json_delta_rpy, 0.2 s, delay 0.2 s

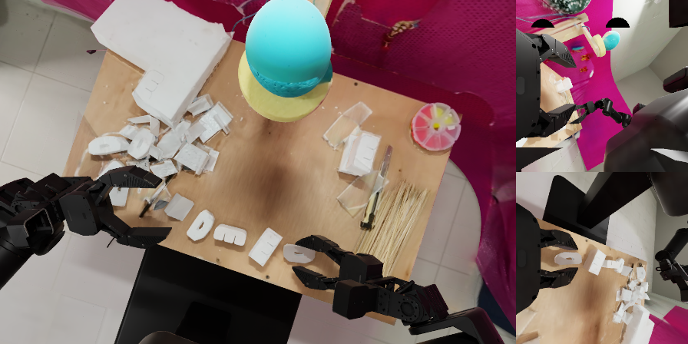R 188 -156 46, -13 63 -76, 98 20 0, 48. L 218 116 206, 32 -94 14, -83 -35 -44, 92. Camera 309 -18 749, 3 2 -100, 32 -95 0

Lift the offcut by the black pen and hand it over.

{"right": {"position": {"x": 7.9, "y": 0.3, "z": 12.3}, "rotation": {"roll": 0.1, "pitch": 0.1, "yaw": -0.1}}, "left": {"grip": 0.86}}
